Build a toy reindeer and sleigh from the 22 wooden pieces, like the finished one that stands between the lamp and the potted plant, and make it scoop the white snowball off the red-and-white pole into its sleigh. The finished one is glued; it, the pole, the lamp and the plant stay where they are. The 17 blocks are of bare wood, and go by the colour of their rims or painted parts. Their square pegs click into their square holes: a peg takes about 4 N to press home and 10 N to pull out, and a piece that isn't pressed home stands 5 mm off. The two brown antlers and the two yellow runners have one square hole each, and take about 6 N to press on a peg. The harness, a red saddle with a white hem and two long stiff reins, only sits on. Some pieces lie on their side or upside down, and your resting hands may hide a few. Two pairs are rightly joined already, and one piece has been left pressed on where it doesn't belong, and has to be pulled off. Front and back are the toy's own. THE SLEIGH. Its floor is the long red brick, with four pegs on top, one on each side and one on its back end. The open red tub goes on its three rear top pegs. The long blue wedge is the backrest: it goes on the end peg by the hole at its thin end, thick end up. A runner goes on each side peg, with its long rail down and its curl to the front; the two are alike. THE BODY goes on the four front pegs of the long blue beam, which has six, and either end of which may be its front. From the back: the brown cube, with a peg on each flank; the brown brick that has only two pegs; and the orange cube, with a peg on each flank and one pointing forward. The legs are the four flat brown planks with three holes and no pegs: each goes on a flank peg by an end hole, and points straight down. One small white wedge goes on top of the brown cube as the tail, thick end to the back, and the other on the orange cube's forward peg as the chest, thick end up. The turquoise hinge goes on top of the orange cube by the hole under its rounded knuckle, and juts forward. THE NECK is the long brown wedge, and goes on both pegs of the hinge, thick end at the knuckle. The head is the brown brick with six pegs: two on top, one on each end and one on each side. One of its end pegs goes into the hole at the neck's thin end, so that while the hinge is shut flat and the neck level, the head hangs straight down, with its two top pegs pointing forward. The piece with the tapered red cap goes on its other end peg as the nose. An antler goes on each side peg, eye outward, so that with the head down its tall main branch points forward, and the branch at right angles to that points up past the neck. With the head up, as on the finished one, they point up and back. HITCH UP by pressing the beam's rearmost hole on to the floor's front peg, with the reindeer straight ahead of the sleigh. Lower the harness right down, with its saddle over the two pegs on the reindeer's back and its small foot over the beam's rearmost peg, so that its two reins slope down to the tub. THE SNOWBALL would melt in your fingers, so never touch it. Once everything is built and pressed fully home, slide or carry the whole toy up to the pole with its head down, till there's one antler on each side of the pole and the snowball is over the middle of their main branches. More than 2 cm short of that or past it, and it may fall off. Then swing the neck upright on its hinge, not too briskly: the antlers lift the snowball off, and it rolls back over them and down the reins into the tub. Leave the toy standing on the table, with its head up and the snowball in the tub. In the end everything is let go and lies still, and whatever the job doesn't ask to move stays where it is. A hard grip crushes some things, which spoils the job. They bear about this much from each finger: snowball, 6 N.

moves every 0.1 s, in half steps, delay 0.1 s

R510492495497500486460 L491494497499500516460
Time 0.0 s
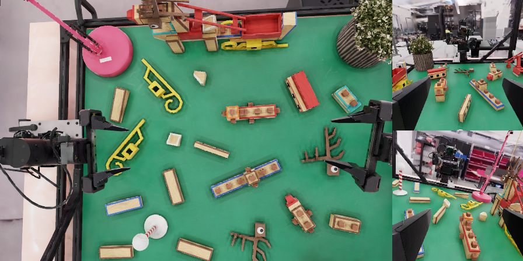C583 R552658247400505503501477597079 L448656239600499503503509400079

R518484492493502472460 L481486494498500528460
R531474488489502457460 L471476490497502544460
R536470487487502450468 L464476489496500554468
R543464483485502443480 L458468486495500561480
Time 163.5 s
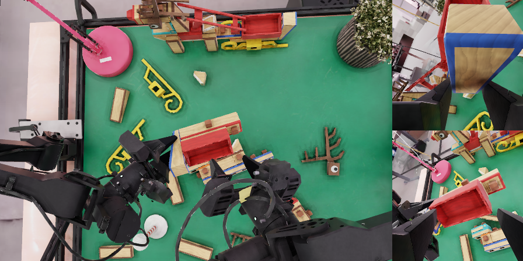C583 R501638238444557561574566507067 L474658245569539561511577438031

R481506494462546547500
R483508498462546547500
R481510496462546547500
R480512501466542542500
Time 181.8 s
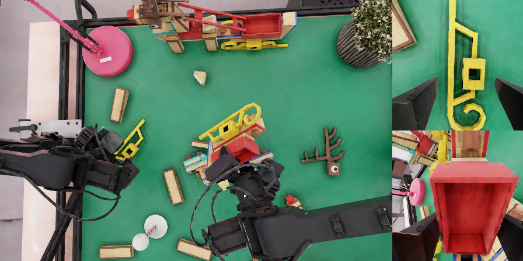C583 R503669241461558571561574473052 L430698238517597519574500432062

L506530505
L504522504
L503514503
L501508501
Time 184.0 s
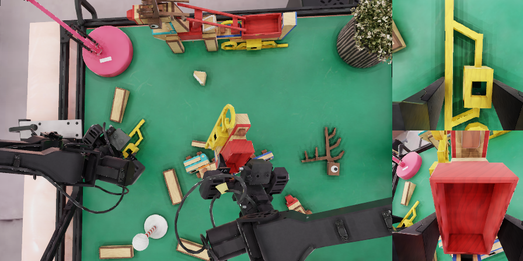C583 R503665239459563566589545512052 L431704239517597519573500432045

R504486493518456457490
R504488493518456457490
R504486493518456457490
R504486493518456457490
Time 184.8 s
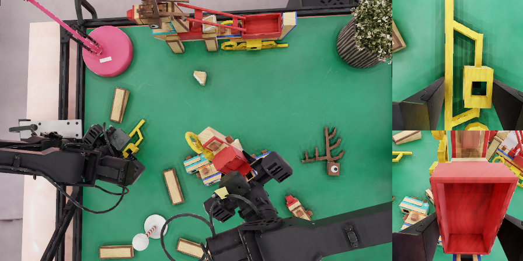C583 R504660237462572558570482569052 L431704239518597519573500432045

R505488494520454458490 L531428488488498495490
R505492494517454458490 L552422480478496491490
R507492496517454458490 L584424471467496483490
R507494496520454458490 L598434471463498482490
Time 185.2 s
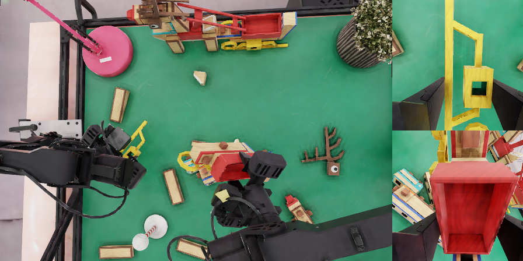C583 R505658235466576555536456582052 L439690236521597510575490434045

R507496493518454460490 L611440478461498477490
R507498493518452460490 L614446486461498475490
R507504496518452460490 L616450499464500472490
R508508497518454460490 L618450506468502470490
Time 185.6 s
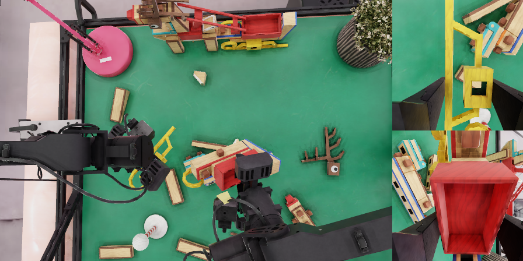C583 R506657234470578554494442581052 L460677233537592485572462442045

R508516497514460464490 L615450517472502468490
R507522496513462468490 L611450521473504467490
R507532498510474477490 L597458525476504470490
R510540501506482484490 L586466525482506472490
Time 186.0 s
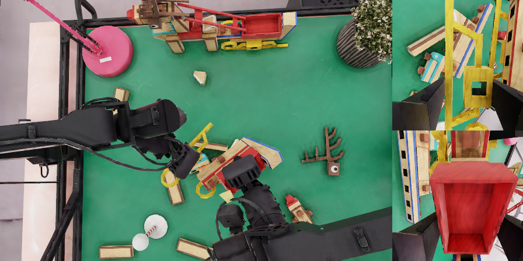C583 R508661233474580554459440569052 L483667236555577467560437451045

R508526500503492491490 L567484513488504478490
R503510500 L555496502492502485490
L530502498496502493490
L510500501
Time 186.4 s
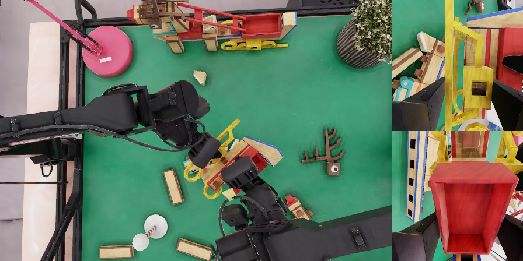C583 R509665233475580554452441565052 L495664239563566460550426455045

L500500500
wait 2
L499498499
L498498496501500499490
L501500496
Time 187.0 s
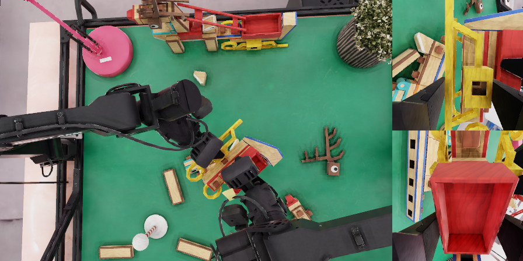C583 R509665233475580554452441565052 L496664238563566459550425456045

hold
L501502499
L501504496
L501506496
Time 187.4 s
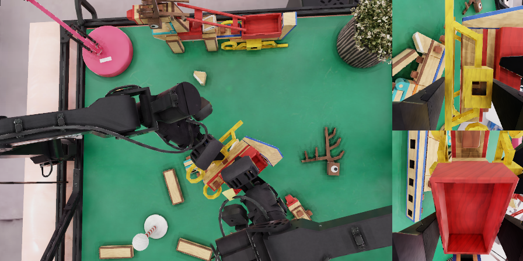C583 R509665233475580554452441565052 L496664238564566460549425455045

L503504497
L503506497
L504504496
L505504494
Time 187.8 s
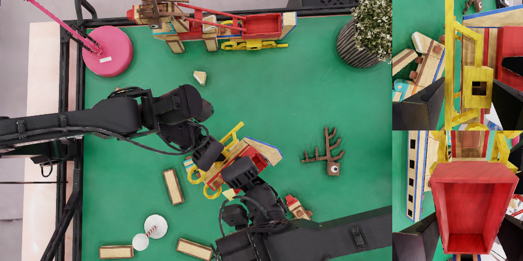C583 R509665233475580554452441565052 L496665237564566460549425455045

L504504496499498499490
L503508494
L501508493
L501508493499500499490
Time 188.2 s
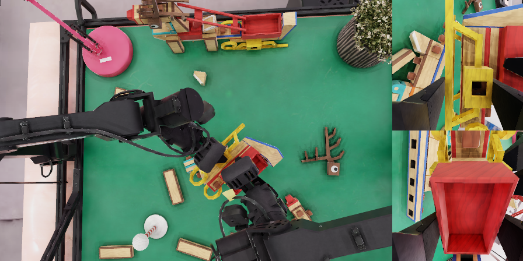C583 R509665233475581554451442565052 L497666236564565460549424456045

L501510493497500497490
L501508493
R499498501 L501508490
L503510491
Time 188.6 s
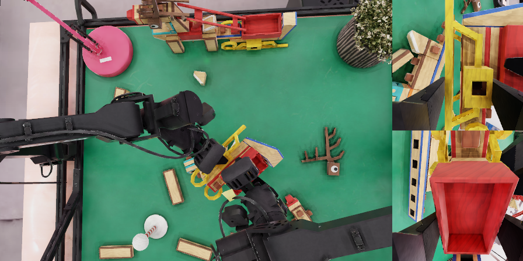C583 R509666233476581553451442565052 L498667235566563460547423457045

L503510491
L501510490499500499490
L501510490
R499496501 L500512492497498500490
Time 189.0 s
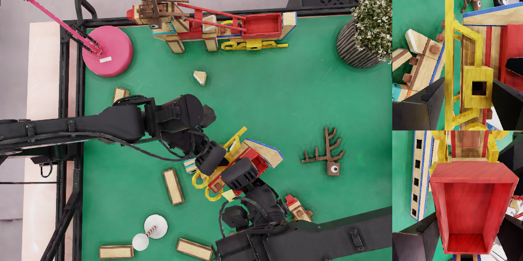C583 R509667232477582553449444565052 L498669234567562460547422458045

R499494504 L501512490
R499494504 L500514489
R496494504 L500512489497500500490
R497494506 L500500500500500500490
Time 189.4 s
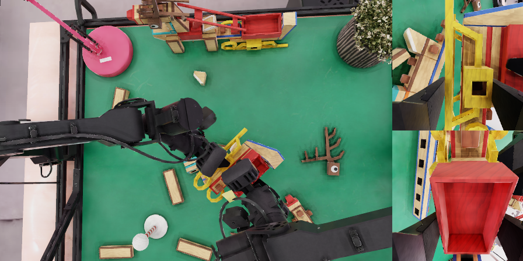C583 R510667232477582552448445565052 L499670234568562460547422459045

R496492507 L500500500
R496492507 L499500499
R496492504 L497502497
R496492504 L497502497
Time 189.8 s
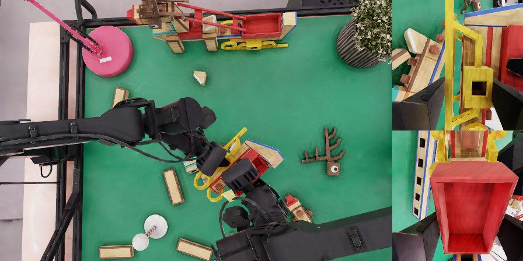C583 R510667232477582552449444565052 L499669234568562460547422459045

R496492504 L496500499
R497494506 L494502497
R497494503 L493500499
R497496503 L494500500
R497494503
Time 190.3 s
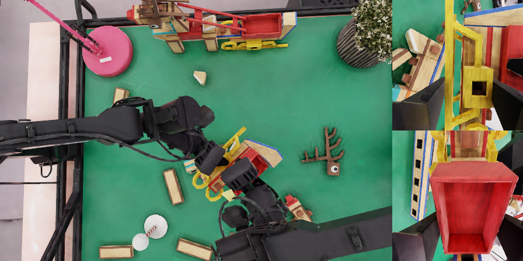C583 R509667232476581553450443565052 L498669235568562460547422459045

R500496503 L498506496497500500490
L498508493
L498508493
L498508493
